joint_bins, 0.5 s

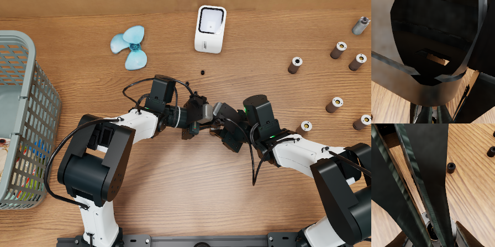R joints 23 99 38 13 -27 -28, 321 -34 44, 37 64 -68, 87 -49 1, 30. L joints -20 116 56 6 63 50, 321 -30 76, -6 -93 -36, -100 5 4, 2. Camera 33 29 902, 33 3 -94, -1 -100 -4

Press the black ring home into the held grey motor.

128 128 128 128 128 128 50 128 135 126 136 128 129 3
